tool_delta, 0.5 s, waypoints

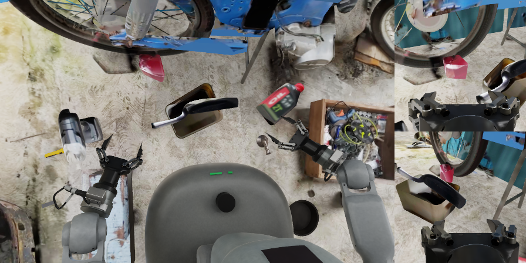R 401 802 67, -65 51 57, 59 -13 79, 80. L -130 766 12, 23 56 80, 96 0 -27, 97. Camera 1021, 13 99 5, 99 -13 0

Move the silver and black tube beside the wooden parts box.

R556468635550512444499
